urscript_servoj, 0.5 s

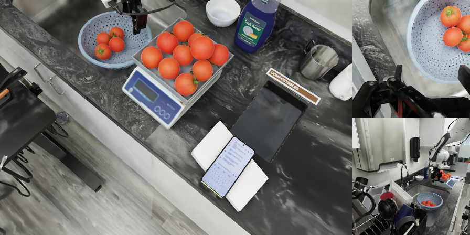R joints -17 30 -14 -112 14 133 -16, 512 -283 101, -8 11 -99, 41 91 7, 77. Camera 135 -717 672, 35 22 -91, 63 -78 6
servoj([-0.2924, 0.5162, -0.2426, -1.9537, 0.2392, 2.3163, -0.2878])
rq_move(31)

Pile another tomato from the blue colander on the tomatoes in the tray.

servoj([-0.3301, 0.6125, -0.1417, -1.9460, 0.2610, 2.3090, -0.5210])
rq_move(32)
